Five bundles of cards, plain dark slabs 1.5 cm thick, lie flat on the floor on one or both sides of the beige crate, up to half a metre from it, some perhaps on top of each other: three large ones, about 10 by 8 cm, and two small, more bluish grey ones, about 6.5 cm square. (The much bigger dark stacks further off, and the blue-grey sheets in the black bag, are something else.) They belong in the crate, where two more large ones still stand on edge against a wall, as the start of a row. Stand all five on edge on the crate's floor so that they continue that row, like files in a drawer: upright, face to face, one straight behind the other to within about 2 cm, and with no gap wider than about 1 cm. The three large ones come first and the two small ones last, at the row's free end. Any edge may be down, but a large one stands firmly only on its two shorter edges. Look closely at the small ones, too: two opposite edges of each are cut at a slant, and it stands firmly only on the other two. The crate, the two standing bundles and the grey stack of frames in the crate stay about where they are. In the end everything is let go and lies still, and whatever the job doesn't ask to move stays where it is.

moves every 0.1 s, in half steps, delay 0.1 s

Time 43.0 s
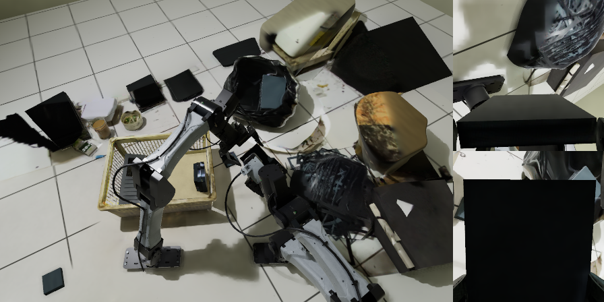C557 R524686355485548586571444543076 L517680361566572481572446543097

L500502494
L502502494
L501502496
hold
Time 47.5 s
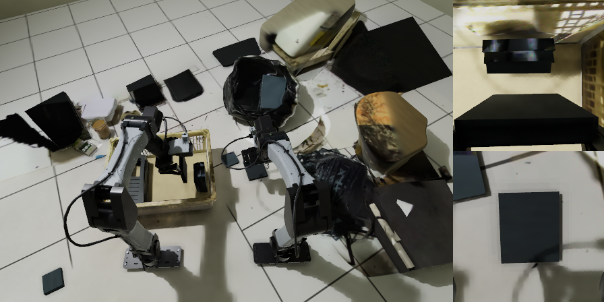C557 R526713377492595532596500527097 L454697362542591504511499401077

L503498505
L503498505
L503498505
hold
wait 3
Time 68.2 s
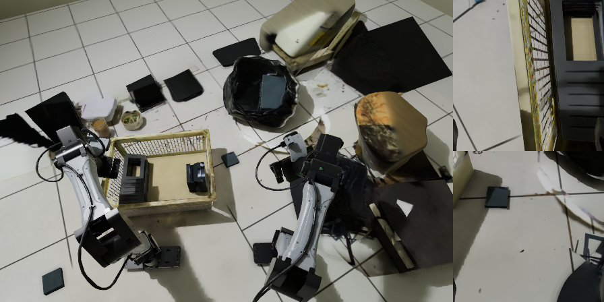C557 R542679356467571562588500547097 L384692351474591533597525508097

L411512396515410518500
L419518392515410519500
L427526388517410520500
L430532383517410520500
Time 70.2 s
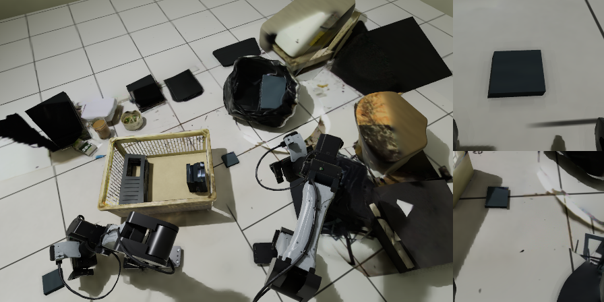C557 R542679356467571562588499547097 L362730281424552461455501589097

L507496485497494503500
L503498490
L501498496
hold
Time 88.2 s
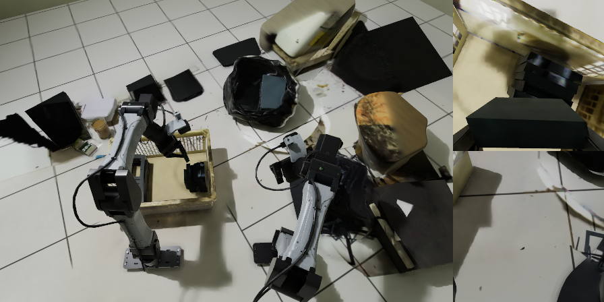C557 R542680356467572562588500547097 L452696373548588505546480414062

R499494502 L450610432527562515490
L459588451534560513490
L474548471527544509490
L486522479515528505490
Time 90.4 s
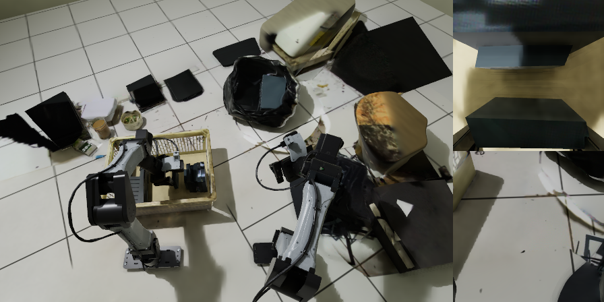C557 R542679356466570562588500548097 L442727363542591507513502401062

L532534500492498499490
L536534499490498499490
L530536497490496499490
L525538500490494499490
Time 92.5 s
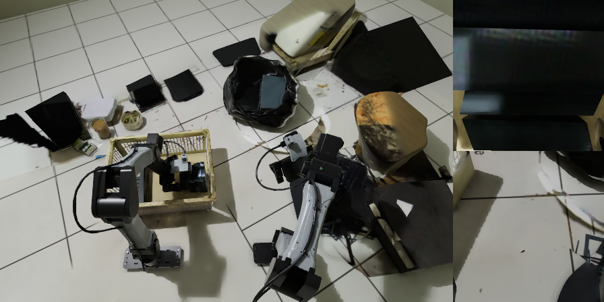C557 R542679356466571562588500548097 L448733365542591507516500401097

L490460518508500501500
L483424532513498500500
L489374547518500502500
L494338557523502501500
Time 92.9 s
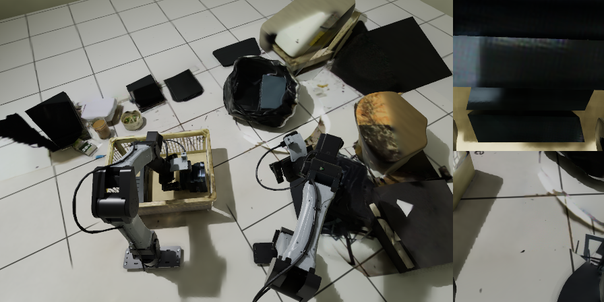C557 R542679356466571562588500548097 L448729365542591505516498401097

L505318544523504501500
L516316530521504500500
L516346495510502501500
L517374468498498499500
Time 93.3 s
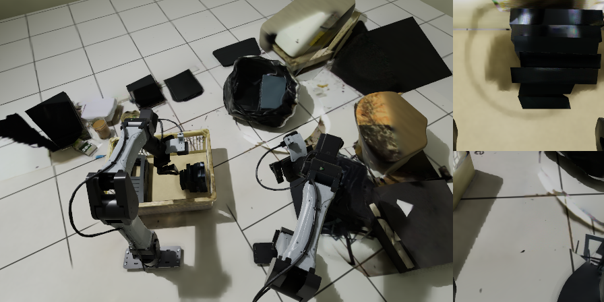C557 R542679356466571562588500548097 L449704369542591506515500401097

L507420473
L502450494508496501500
L499468502510498501500
L498472499510500501500
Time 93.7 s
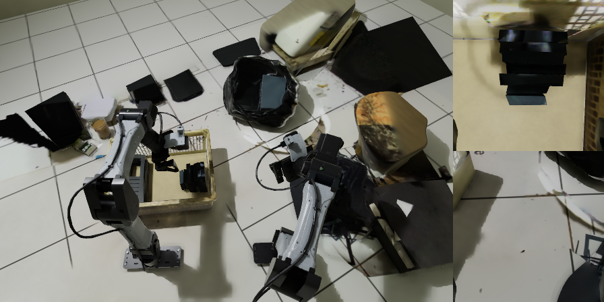C557 R542679356466571562588500548097 L451695366542591503516496401097

L498470499510500501500
L498470499510500501500
L498474499508500501500
L498482499506500500500
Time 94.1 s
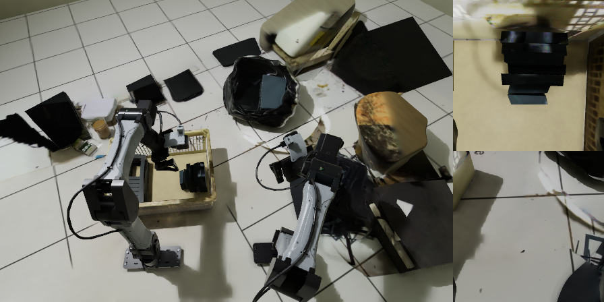C557 R542679356466571562588500548097 L451692366542591506516499401097

L498494499
hold
hold
hold
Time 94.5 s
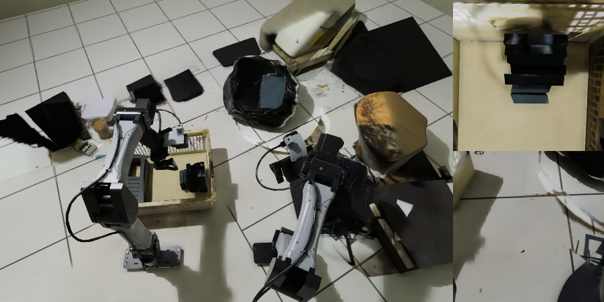C557 R542679356466571562588500548097 L451691366542591507516500401097

hold
hold
hold
hold
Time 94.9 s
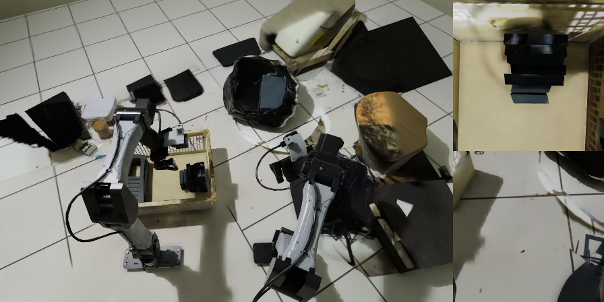C557 R542679356466571562588500548097 L451691366542591507516500401097

hold
hold
hold
hold
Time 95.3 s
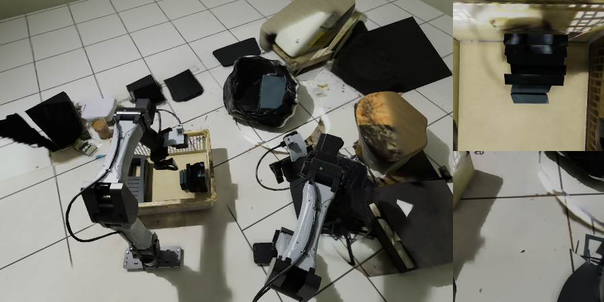C557 R542679356466571562588500548097 L451691366542591507516500401097

hold
hold
hold
hold
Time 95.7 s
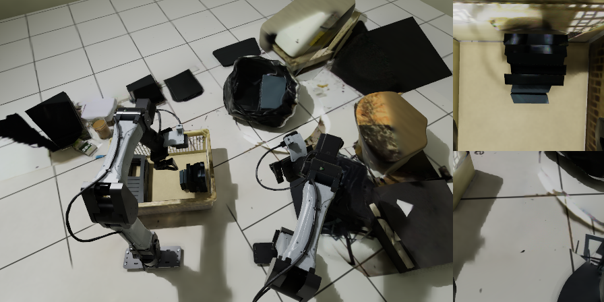C557 R542679356466571562588500548097 L451691366542591507516500401097

done
